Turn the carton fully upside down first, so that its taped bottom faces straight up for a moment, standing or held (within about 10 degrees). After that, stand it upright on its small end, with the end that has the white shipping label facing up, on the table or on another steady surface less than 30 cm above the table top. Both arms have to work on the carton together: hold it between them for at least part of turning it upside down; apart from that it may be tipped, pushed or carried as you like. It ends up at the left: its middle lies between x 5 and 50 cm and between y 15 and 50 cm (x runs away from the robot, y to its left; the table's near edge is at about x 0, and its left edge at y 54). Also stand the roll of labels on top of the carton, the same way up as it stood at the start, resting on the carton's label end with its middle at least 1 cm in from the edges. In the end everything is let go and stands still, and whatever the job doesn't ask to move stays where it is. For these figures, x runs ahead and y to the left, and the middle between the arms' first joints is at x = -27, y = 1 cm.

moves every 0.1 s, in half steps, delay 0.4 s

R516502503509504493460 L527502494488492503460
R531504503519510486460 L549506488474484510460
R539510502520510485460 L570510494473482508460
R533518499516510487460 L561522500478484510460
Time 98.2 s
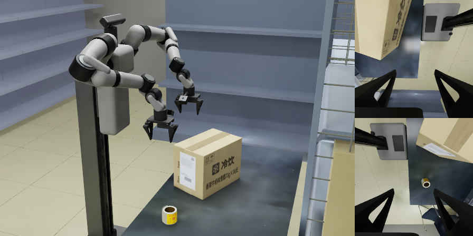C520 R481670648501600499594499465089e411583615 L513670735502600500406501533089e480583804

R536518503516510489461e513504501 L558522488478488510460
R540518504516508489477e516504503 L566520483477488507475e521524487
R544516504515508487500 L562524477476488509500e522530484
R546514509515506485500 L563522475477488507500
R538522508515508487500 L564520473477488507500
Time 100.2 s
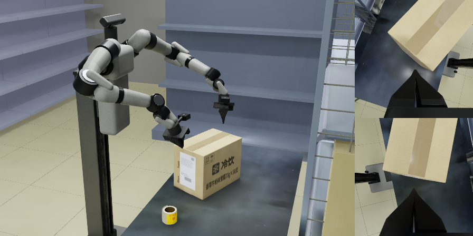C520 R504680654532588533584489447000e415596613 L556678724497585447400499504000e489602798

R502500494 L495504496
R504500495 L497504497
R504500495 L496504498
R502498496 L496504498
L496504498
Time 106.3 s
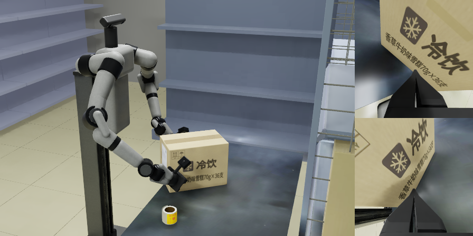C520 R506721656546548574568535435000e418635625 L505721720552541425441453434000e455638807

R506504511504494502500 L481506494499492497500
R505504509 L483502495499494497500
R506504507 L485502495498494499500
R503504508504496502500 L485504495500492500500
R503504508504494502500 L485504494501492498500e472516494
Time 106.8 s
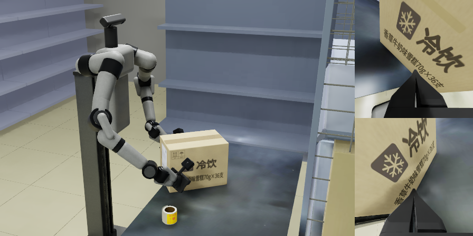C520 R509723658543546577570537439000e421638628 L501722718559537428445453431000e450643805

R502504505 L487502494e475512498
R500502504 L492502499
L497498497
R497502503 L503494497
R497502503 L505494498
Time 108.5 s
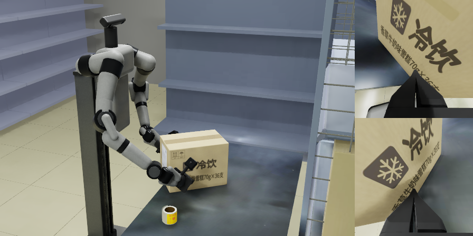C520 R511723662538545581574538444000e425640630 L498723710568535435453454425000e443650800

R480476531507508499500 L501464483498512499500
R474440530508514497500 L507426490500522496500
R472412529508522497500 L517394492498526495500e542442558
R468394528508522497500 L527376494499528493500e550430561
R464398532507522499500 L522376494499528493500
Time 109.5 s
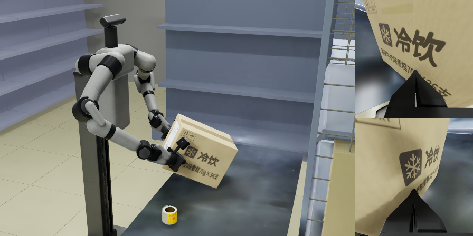C520 R506700664559545567559533426000e409623618 L504701708556539427438460432000e451638809

R473472543512524507500 L516454487498528506500e548438501
R478472541514522517500 L513454484499526517500e547434497
R480470541518518528500 L511458485503522528500
R490458539521506533500 L505446485505514533500
R500444530519500532500 L494436484505508535500
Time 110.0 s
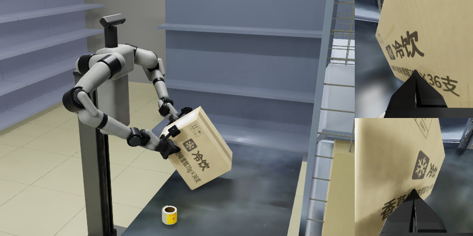C520 R501688666573544552540533415000e403612615 L509690710540542418425463445000e463621814

R505438524519498532500 L491428481503506534500
R507436525519496532500 L494432480505504535500
R507444525519496532500 L494440480504502537500
R507448523517498531500e533468499 L497444477505502535500e526470481
R507470525519498532500e539484502 L497466477504502537500e531488474
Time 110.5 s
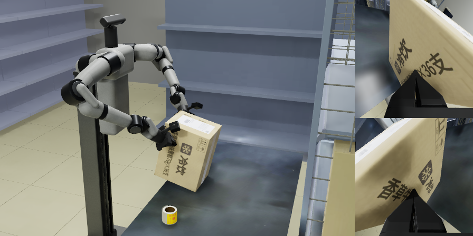C520 R497683669565558548517551416000e404605614 L512683711519558420432449447000e472607813

R504486521518496534500 L495478476506502537500
R517508516518498534500 L510498472504500537500
R527522514518498534500 L514516469504502537500
R550518506516498529500 L537514460502502531500
R565508502514498523500e586526522 L553504453501502527500e556530426
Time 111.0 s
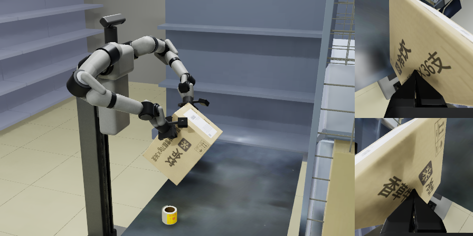C520 R497675670545569556499563423000e410598613 L512675712499569428452436440000e478600809

R574500500507498503500e572510520 L565496450496500505500e547510438
R576496500500496485500 L565490450489502486500
R566496503500496480500 L555492454485504485500
R567500501499496478500 L557498455486502483500
R568506499498496475500 L555504454485502480500e515516470
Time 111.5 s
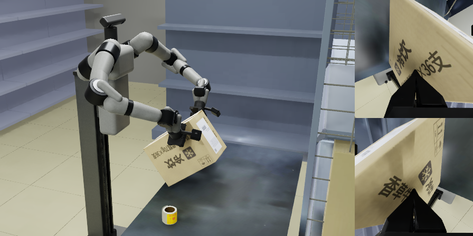C520 R506681666528573562480568429000e425606616 L521681708481572434470431434000e487610798

R570510500498498475500e530518515 L556506452483502479500e514516469
R569514502498498475500e531520518 L559512456484502478500
R570518500496498474500 L558516453484502478500
R569522502498496475500 L560518452484502478500
R546510509501498483500 L529510463488502488500
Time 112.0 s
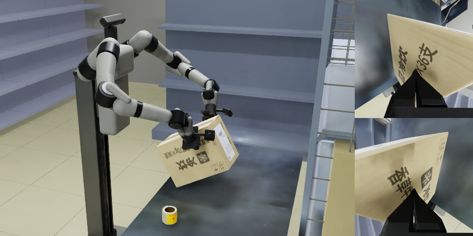C520 R523683660539572558493565424000e433609619 L538683702493571430457434438000e492614790

R538520512501498483500 L522518464486502487500
R549530508497496477500 L536530463485502480500
R555536509498496475500 L540538458485502480500
R532522516502498486500 L517522466489502491500
R527516518503498488500 L509518469489504491500
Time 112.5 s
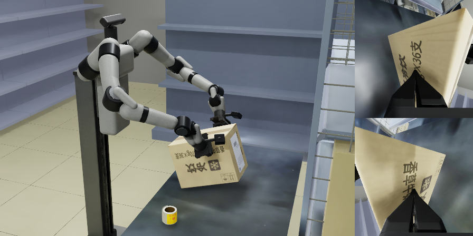C520 R537689655552567553505560420000e439615623 L553688697505566425445440443000e494619783

R528520516501496487500 L512520472490504489500
R530518517502498486500 L513520471489502491500
R525512517503498488500 L506516472490502493500
R521510518502498490500 L502514475490504493500
R517508521501496492500 L500510474491504496500
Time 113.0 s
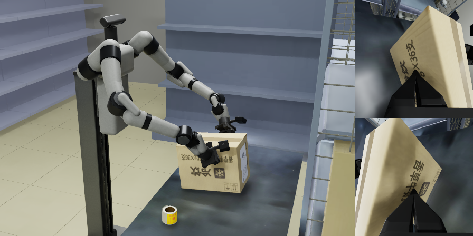C520 R545697652560562550513554417000e442621627 L562696693514561422436445446000e494624777

R516502522503496493500 L499506478493502497500
R515500520505498493500 L497502477493502497500
R515500520505498493500 L497502477493504497500
R515498520503498493500 L497504477493504497500
R515498522503496493500 L496506479493502497500
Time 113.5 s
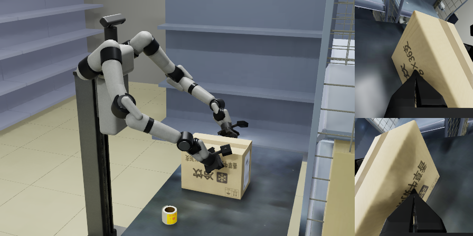C520 R549702651564559549517551416000e445624631 L566701692518557420433448448000e494627772

R514500523504496495500 L494504480494502499500
R509498524503498497500 L491504481493504501500
R507496525 L488502482495504502500
R507494523 L488500482
R506494522 L488498482
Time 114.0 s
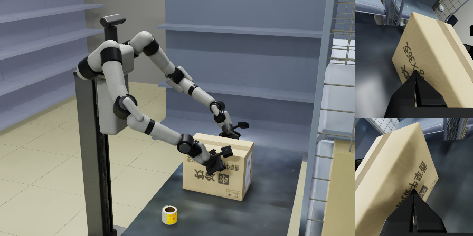C520 R551703650566557549519550416000e446626632 L568702691520555419431449448000e494628771

R506494522 L487498484
R504494521 L489498484
R505496519 L489500484
R505494519505496498500 L490500487
R505494519505496498500 L490500487
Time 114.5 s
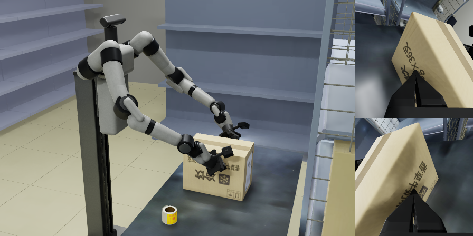C520 R552704650567557548519550415000e447626633 L568702691520555419431449449000e494629770

R504494521505496498500 L490500487
R505494519 L490500487
R505494519 L490500487
R503496519 L490500487
R503496519 L490498487
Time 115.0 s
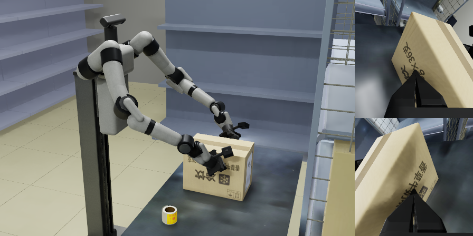C520 R552704650567557548519550415000e447626633 L568702691520555419431449449000e494629770

R505494519 L490498487
R507476525505496504500 L491482490499502506500
R508458527507496509500 L491462492502502512500
R516428548508496512500 L500430511502502516500
R529402563509494510500 L513402525501502513500
R542392588503492493500 L530390550494502493500
R549396602498492475500 L536392564488500477500
R541424607498492471500 L531422568487500475500
R528454595498492475500 L519448556488502477500
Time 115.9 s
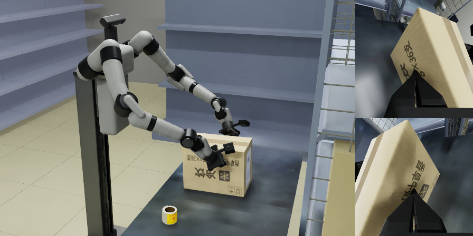C520 R552697653562561549513554417000e448623632 L567697694516559421436445446000e495625774

R527466584495492476500 L512462547487502479500
R518476564498494484500 L504472526489502484500
R520474570499494482500 L509470530490502483500
R526474577495494476500 L517464536488504477500
R529468593496492474500 L520466550489504476500
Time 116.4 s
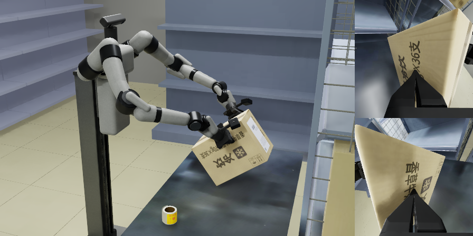C520 R562679669571552548525545414000e450621632 L576679711527551419428455447000e493616788

R528476602496490474500 L523476558490500474500
R529486600497490472500 L521484557488502473500
R521496581498492480500e518532545 L511492540489504480500
R515504572496492479500e514534543 L507500529491504481500
R518502564496494474500 L508498521490504474500
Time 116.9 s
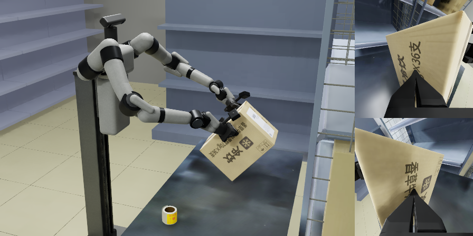C520 R569674682578541547534534412000e452625638 L581674725537541416422465448000e488616795

R501512553498494475500 L495508507490504474500
R482522540498494480500 L479518493490504478500
R457524534497494486500 L453522488492506488500
R438524538499494493500 L435520494494506493500
R427510542500494496500 L424506500497508497500
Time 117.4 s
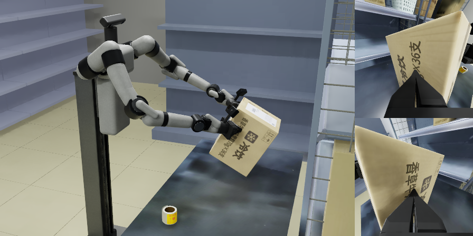C520 R574675695584527546542521412000e455632646 L586674738546527415417479449000e485620798

R424502543501492498500 L419502502498508499500
R421504546501492498500 L416502503498508499500
R446502538503494499500 L441498494498506499500
R446508538503494503500 L443504495498506504500
R435512539503494503500 L430508496498506506500
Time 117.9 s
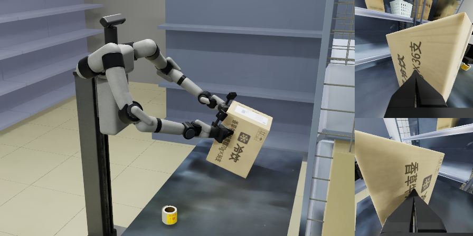C520 R564680699587521545543515411000e449637645 L575679741548520415416485449000e479622803

R420518544504494506500e454522486 L417512501498508506500
R437516540504494506500e460524496 L434512495498508506500
R441522540503492508500 L439516495499506506500
R438526536505494509500 L432518492499506508500
R441526535505494509500 L436516492499508508500
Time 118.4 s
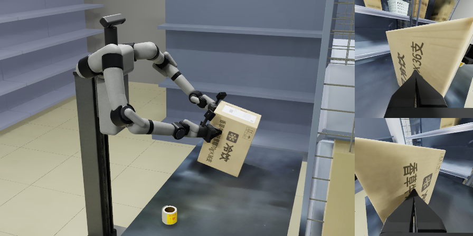C520 R550682703586522545543516411000e442638640 L561681745548521415416484448000e474616810

R444534539506494511500 L445524491499508513500
R453532532505494513500e471522507 L455518487499506513500
R461520509504494511500e467514495 L471508501499506508500
R468512488504494506500 L488500517496506505500
R468496464501494503500 L493484536497506503500
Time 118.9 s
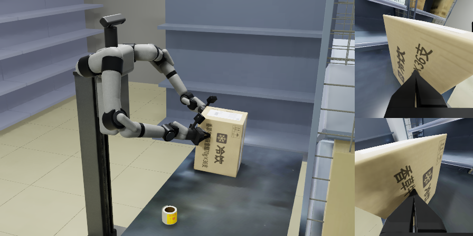C520 R538688707585526546542520412000e434641638 L549688749546527416417479448000e471612813

R469484451 L502474555
R476490455 L507474553
R475472457495502502500e469472465 L504450552
R469440460e465458456 L497420551
R480456465 L501438542505500498500
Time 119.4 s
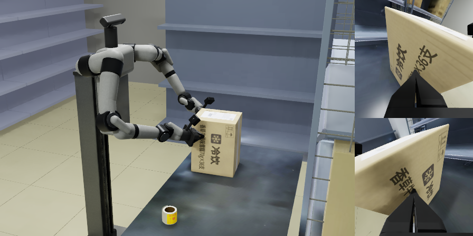C520 R530688706582528551544526414000e428642635 L544689752541527413416473452000e471609813

R496502463492506503500 L516464529507500494500
R502524470491506505500 L510490513
R499524478493504506500 L504496511
R498522480496504505500 L506496511
R498520480496504505500 L504496511
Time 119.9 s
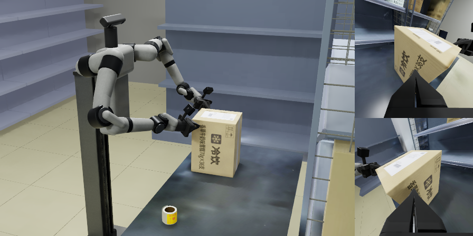C520 R525674703581525553547527416000e423635627 L543678760541528413416474452000e471596815

R499514482497504503500 L505496509
R500508489 L503498508
R501504494 L504500506
R500502496 L503500503
hold
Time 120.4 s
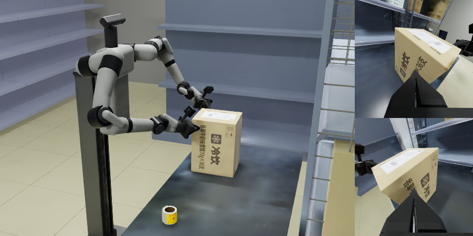C520 R525676701581527551545526415000e422634627 L543677761541528413416474452000e471596815

hold
hold
hold
R489500476496502505540 L484500513500500500520
R476500450492504509540 L468500523500500500520
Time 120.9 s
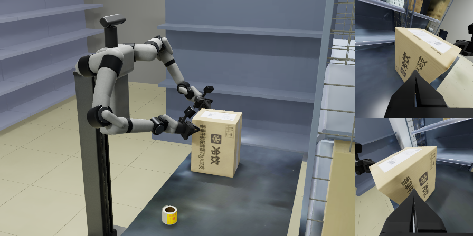C520 R525677700582528551545525414000e422633626 L543677761541528413416474452000e471595815

R466504433489504510540 L460502526500500500540
R465502435490502509540 L460506522499500502540
R465506435492502508540 L462502516499500502531
R478502460496500505534e472476484 L476500511500500500513
R477502464496500505517e473478486 L482500507500500500534
R470504459496500505506 L482500507500500500532
R458516442494500508500 L476504511499500502520
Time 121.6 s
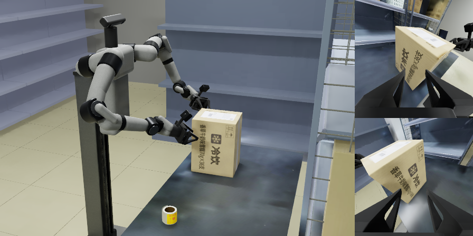C520 R519680686581538544538523411064e416625621 L537677767542528413416475452051e470592815

R473510462498500506500 L482504507
R475510463498500506500 L488502502
R473510458498500506500 L496502500
R465518439494500508500 L496502498
R477510462496500505500 L494502498
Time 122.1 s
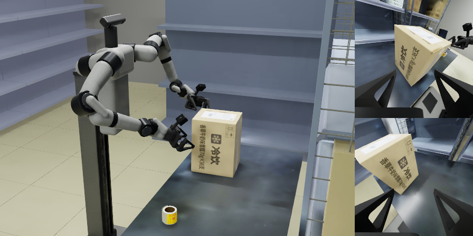C520 R512682672580545540535519408089e410617617 L533677769542528414416476451088e469590815

R479508463497500503500 L494502498
R475512452496500505500 L496502498
R468522434492502508500
R478514455495502507500
R479512463498500506500
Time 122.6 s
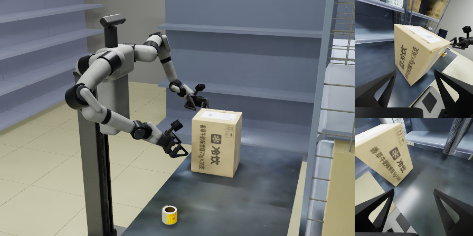C520 R506685662578550537533517407089e406609614 L532677770542528414416475451088e469590815

R475516457498500506500
R469524436493502506500
R477518457496502505500
R478518464498500506500
R476520455495500507500
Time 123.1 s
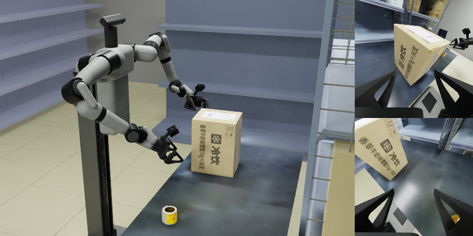C520 R500688650576555534531515406089e403604614 L532677770542528414416475452088e469590815

R470526439494502508500
R476518459496502505500
R480518465498500504500
R477526457496500505500
R471534442494502508500
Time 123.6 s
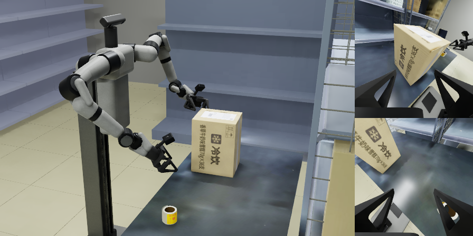C520 R494694636574561528527511404089e401601613 L532677770542528414416475452088e469590815

R480522465498500506500
R483522469498500506500
R481528459496500505500
R472538444494502508500
R480526470
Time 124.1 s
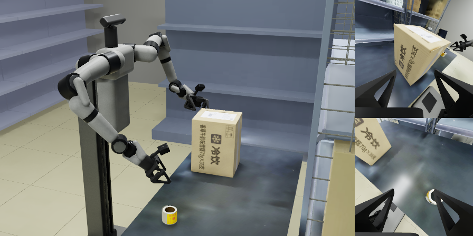C520 R488700623571566523524508403089e401600613 L532677770542528414416475452088e469590815

R489530480498498504500
R490536474498498504500
R485540469498500506500
R487534479498500506500
R497522492
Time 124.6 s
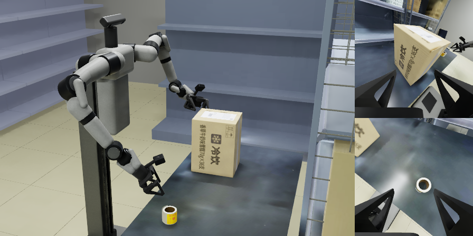C520 R483707611568571518521504402089e401601613 L532677770542528414416475452088e469590815

R502520501499498502500
R499522502498498504500
R500522500498500504500
R502518501498500504500
R502516501
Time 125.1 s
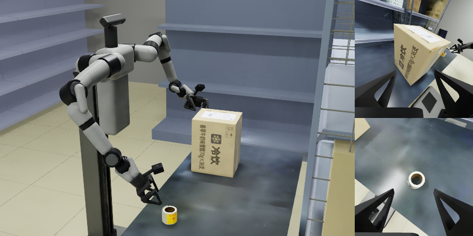C520 R481714604566573514519502402089e401606614 L532677770542528414416475452088e469590815

R502512501
R500512500499500502500
R500512500
R502512501498498504500
R501510503
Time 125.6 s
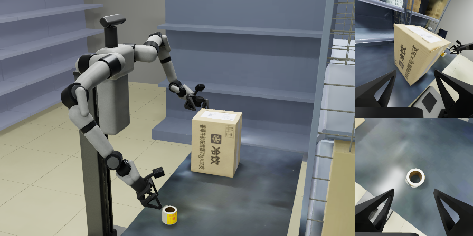C520 R480718603565575513519501402089e402609614 L532677770542528414416475452088e469590815

R502504505
R505502504
R503502503
R503500503
R502500505
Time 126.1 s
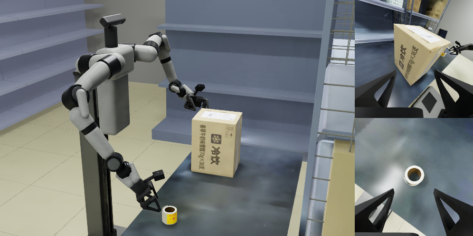C520 R480720603563577512519500402089e403611614 L532677770542528414416475452088e469590815

R502500505
R500502504
R500502504
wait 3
R514516502
R530530500
R547544507
R550554515
R530538515
R520530515
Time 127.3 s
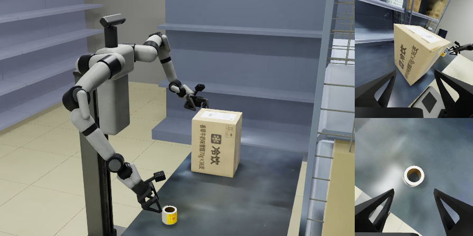C520 R482722602563577511519499402089e404614615 L532677770542528414416475452088e469590815

R518528504
R519522502
R515514511
R506508502503500499460
R500504496500500500460
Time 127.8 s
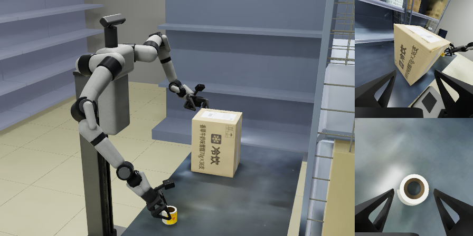C520 R490731604563577511519499402089e409625618 L532677770542528414416475452088e469590815

R496502498500500500468
R497500501500500500488
R498500499500500500488
R498502499500500500488
R497478501
